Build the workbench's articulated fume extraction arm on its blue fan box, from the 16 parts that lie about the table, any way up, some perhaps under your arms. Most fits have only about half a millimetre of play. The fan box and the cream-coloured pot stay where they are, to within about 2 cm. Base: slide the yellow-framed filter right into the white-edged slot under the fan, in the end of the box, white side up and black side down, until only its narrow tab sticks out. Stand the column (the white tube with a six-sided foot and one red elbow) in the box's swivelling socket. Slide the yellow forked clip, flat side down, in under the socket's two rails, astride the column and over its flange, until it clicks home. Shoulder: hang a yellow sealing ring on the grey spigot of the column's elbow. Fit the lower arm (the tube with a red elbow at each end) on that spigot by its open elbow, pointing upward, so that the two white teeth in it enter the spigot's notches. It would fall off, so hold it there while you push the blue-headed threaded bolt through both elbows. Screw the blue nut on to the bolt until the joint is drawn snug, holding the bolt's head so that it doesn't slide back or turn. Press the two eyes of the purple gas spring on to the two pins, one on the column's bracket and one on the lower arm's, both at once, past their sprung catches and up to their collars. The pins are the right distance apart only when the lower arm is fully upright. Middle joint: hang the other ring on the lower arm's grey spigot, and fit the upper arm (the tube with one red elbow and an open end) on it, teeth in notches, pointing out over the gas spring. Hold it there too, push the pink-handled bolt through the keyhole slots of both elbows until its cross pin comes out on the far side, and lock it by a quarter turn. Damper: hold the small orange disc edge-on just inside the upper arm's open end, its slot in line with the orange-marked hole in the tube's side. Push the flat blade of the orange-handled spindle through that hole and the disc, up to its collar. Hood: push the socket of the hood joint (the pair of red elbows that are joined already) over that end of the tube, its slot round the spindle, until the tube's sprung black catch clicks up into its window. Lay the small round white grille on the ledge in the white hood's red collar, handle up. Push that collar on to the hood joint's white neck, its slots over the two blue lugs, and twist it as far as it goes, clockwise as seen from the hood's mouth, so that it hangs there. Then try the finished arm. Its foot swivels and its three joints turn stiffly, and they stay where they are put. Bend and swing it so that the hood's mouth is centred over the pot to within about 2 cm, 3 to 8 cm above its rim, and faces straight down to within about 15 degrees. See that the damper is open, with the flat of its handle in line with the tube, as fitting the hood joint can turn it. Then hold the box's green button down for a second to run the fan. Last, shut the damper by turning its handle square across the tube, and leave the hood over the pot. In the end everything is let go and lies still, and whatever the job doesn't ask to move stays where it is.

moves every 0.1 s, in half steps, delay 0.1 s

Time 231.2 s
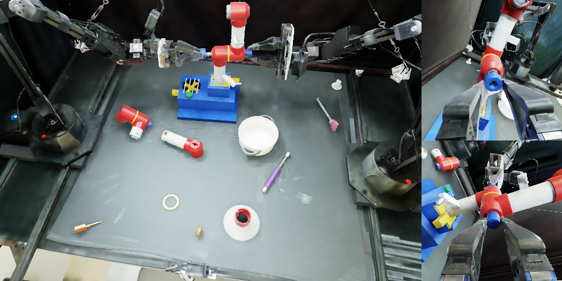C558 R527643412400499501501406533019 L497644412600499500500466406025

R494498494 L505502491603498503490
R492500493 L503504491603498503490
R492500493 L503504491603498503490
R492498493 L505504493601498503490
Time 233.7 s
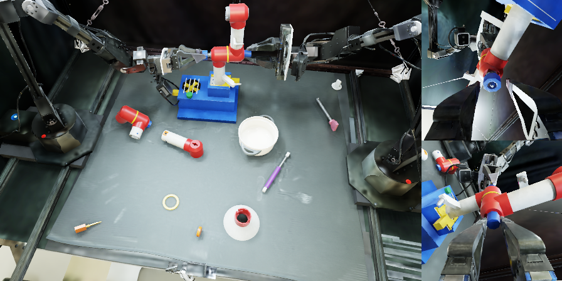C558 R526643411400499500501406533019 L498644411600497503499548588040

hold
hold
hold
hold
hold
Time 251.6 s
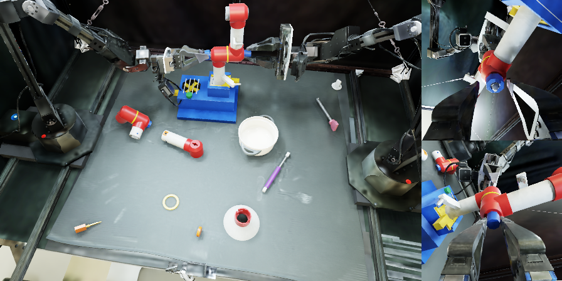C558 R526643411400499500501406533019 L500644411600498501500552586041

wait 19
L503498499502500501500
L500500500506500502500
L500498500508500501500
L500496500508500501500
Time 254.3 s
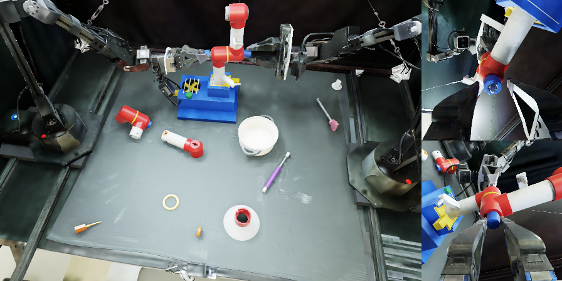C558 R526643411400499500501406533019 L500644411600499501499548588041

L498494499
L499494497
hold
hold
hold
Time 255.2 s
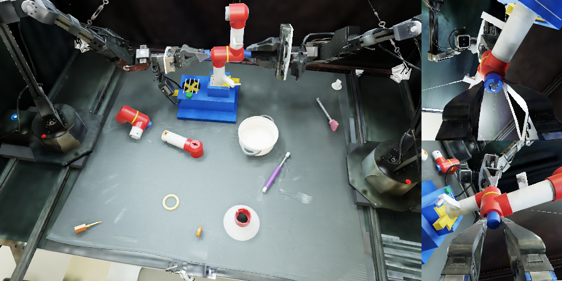C558 R526643411400499500501406533019 L500643411600499501499547588025

L500500500500500500476
L500500500500500500476
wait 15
L500500500500500500517
L500500500500500500517
L500500500500500500514
hold
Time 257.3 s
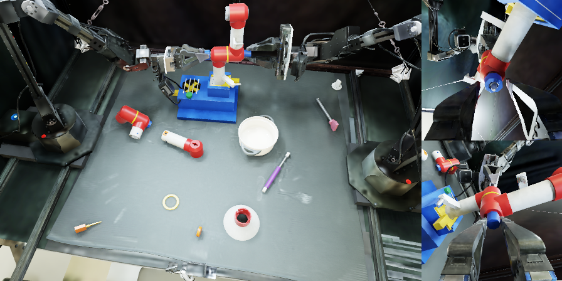C558 R526643411400499500501406533019 L500643411600499502499547588040

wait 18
L501500498
hold
hold
hold
hold
hold
L501502498498500499460
L501502498498500499460
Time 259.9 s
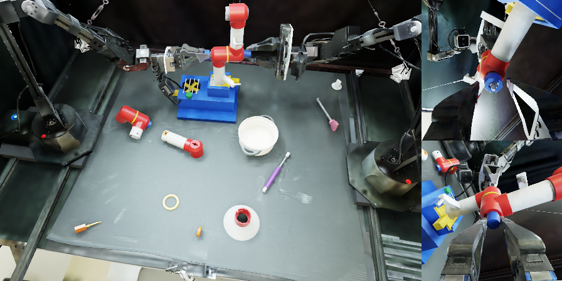C558 R526643411400499500501406533019 L500643411600499502499547588034

L501502498498500499474
L499504497497502501476
L499504497500502500476
L501504498500500500476
hold
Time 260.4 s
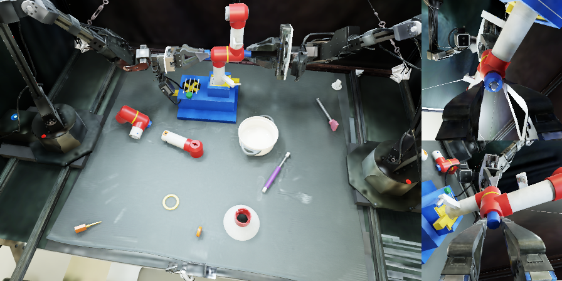C558 R526643411400499500501406533019 L500643411600498502499548588025

hold
hold
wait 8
L498502499499502502517
L498502499499502502517
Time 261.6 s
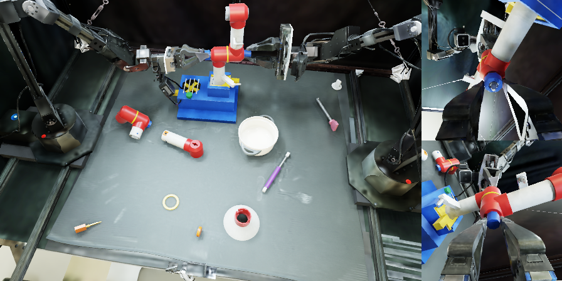C558 R526643411400499500501406533019 L500643411600498502499548588027

L500500500498500499514
L499496504
L499496504
L499498504
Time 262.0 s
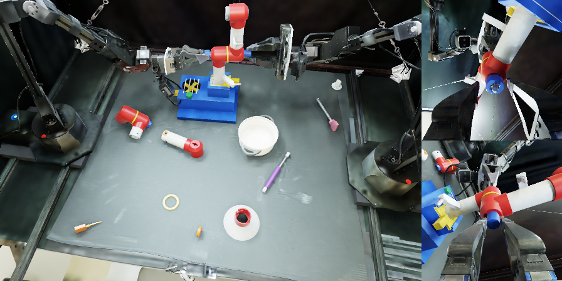C558 R526643411400499500501406533019 L500644410600498501500548588041

L501496504
L501498504
L501498504
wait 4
L499498502455502501500
L499500502411502500500
L499498502390502498500
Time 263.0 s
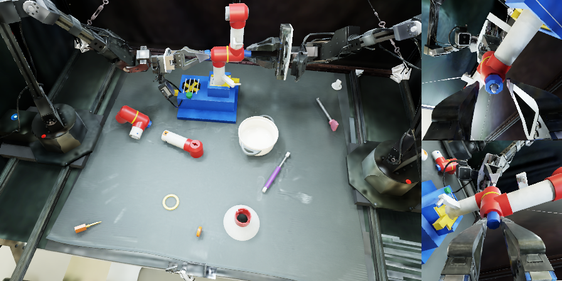C558 R526643411400499500501406533019 L500644411600499501500564577041

L500494500386502499500
L499494496384502498500
L499494496384502498500
L500494494384502496500
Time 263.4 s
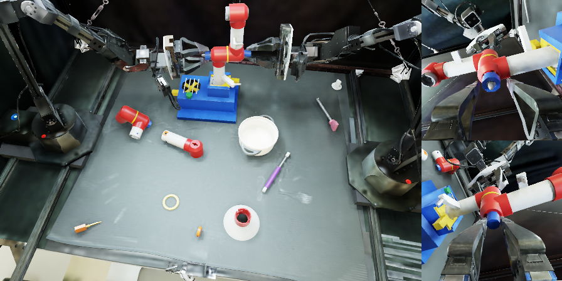C558 R526643411400499500501406533019 L500645412600499502501599511041

L498496495384502498500
L498494493384504496500
L498494495384504496500
L499492496384504496500
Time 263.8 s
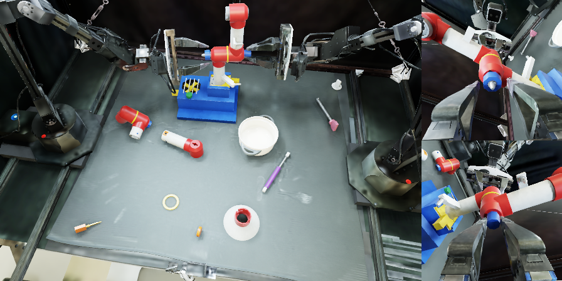C558 R526643411400499500501406533019 L500645411600499501502571429041

L499492497386502499500
L500490500430500498500
L499490502477500498500
L499490502
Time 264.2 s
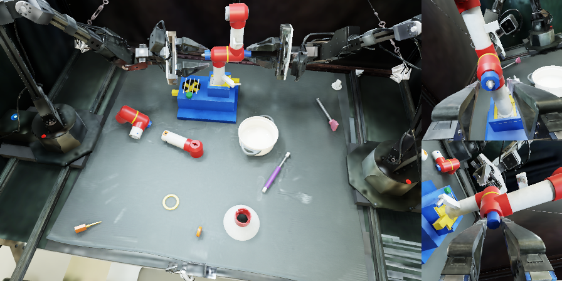C558 R526643411400499500501406533019 L500646410600500501501528404041

L499488502
L501490504
L501490503
L501490504
L499490502
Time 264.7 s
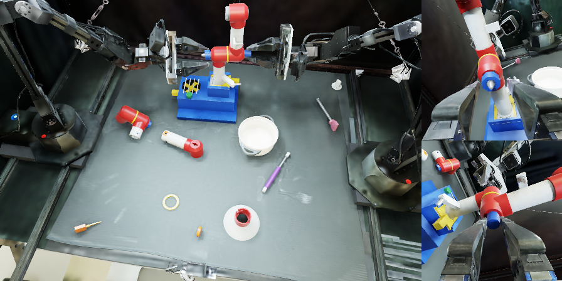C558 R526643411400499500501406533019 L500645410600499501501527404041

L499496502
L500498500
hold
hold
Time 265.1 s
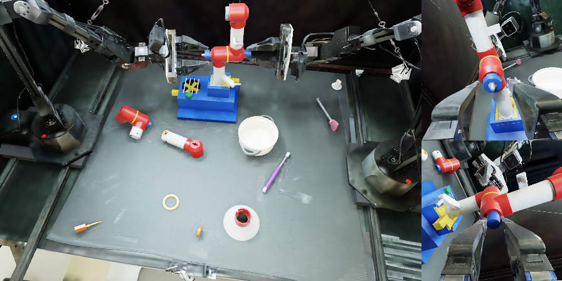C558 R526643411400499500501406533019 L500644410600499501501528404041

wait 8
L502500501496500501500
L502500501494500500500
L500502500491500501500
L502500501491500501500
L502500501489500500500
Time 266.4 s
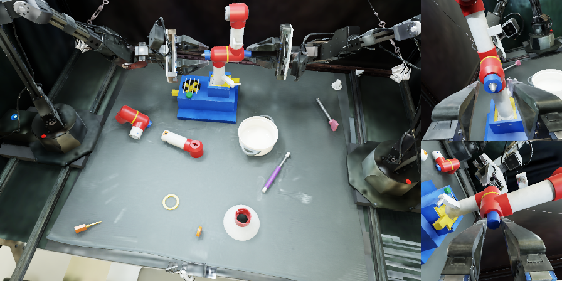C558 R526643411400499500501406533019 L500644410600499501501525403041

L500500500489500500500
L500500500494500500500
hold
hold
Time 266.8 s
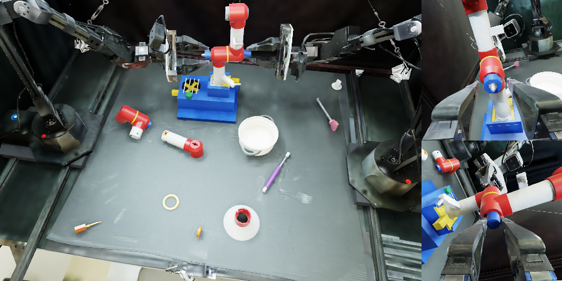C558 R526643411400499500501406533019 L501644410600499501501521402041

hold
L500500500498500499460
L500500500498500499460
L499500502500500500474
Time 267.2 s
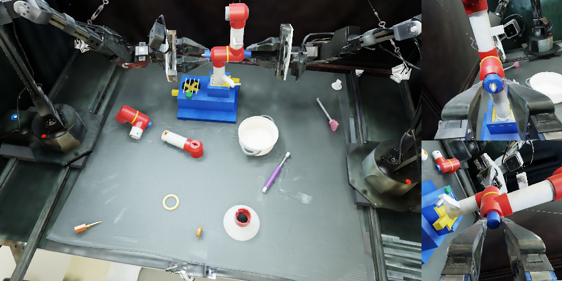C558 R526643411400499500501406533019 L500644410600498501501520402026

L500500500500500500476
L500502500499502502476
L500500500500502500476
hold
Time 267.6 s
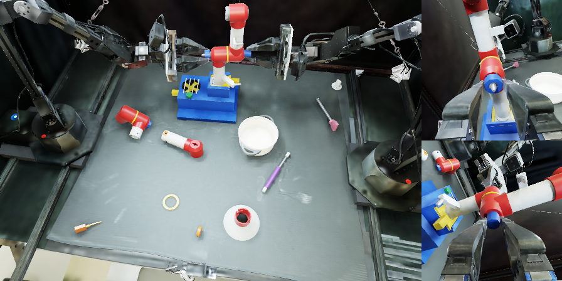C558 R526643411400499500501406533019 L500644410600499500501520402025

hold
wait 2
L500500500540498502490
L502500501580498501490
L502500501600498500490
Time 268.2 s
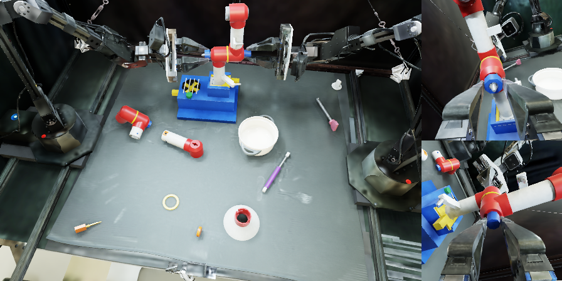C558 R526643411400499500501406533019 L501644411600499500501536407025

L501502498602498501490
L501500498602498501490
L501502498602498501490
L499502497602498501490
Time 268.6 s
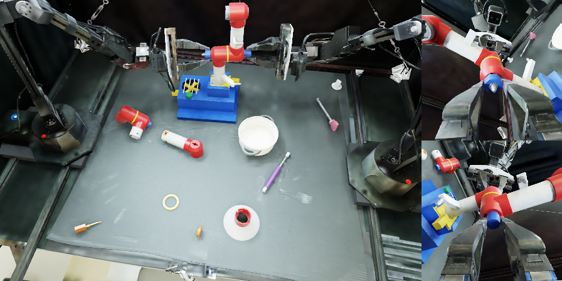C558 R526643412400499500501406533019 L501644411600499500501587451025

L499502497602498501490
L499502497602498501490
L499502497604498500490
L498502499606496500490
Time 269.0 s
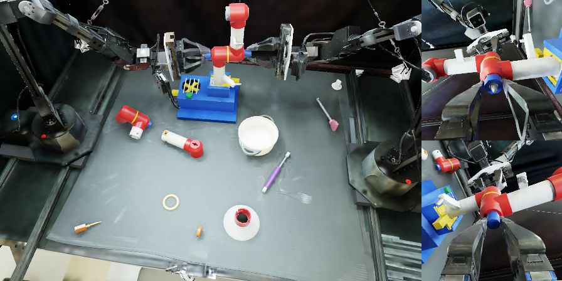C558 R526643411400499500501405533019 L501644411600499500501599515026

L499500502608496501490
L499502504606496500490
L498498506606496500490
L497494508566498499476
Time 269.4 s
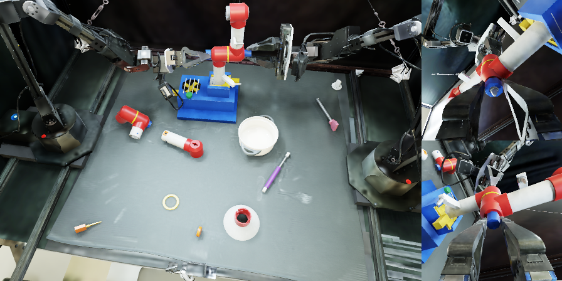C558 R526643411400499500501406533019 L501645410600500500500566575025

L497492509527498497477
L498490510508498496477
L498490510506498496490
L498488510506496496490
